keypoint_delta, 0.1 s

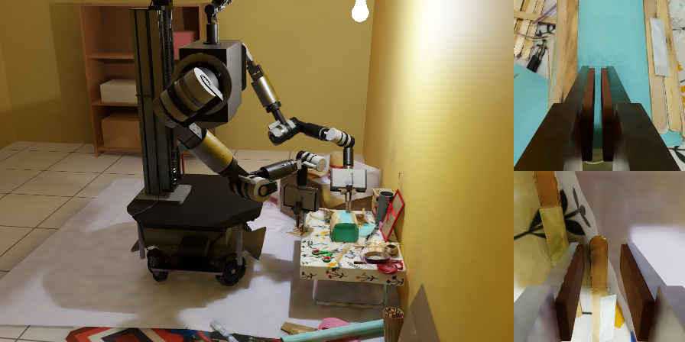R 181 900 1819, 0 100 0, -88 0 48, 20. L 364 811 1780, -7 77 -64, -99 0 10, 3. Base. Camera 914, 0 34 94, 100 0 0

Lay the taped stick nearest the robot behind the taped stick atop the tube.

R500499500503500498494500501 L500500500505500499496500500
